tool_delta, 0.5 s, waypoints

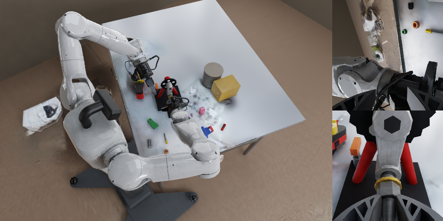R 34 1089 700, -17 51 84, 97 -6 23, 14. L -60 933 654, 43 50 -76, -3 84 53, 42. Camera 1199, 0 86 51, 100 0 0

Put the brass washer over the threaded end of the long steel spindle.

R502500505500500500486 L500500500500500500501
